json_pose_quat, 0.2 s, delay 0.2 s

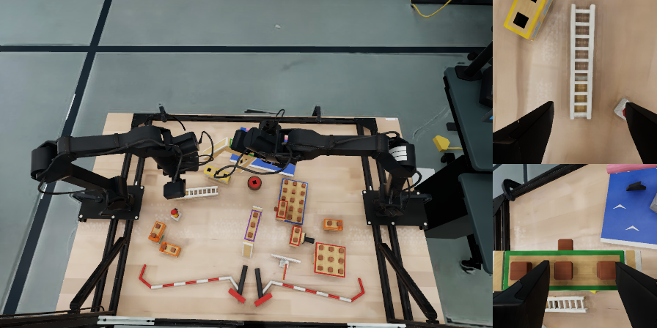R 136 16 202, 47 47 -74, -6 -83 -56, 45. L 50 234 138, -7 -16 -99, -99 -14 9, 53. Camera -307 13 1034, 42 1 -91, 2 -100 0
{"right": {"position": [0.136, 0.016, 0.202], "rotation": [0.279, -0.929, 0.097, -0.224], "gripper": 0.045}, "left": {"position": [0.050, 0.234, 0.138], "rotation": [0.081, 0.753, -0.652, 0.027], "gripper": 0.053}}

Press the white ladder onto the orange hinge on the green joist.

{"right": {"position": [0.136, 0.016, 0.201], "gripper": 0.000}, "left": {"position": [0.044, 0.249, 0.118], "rotation": [0.041, 0.752, -0.658, 0.010]}}
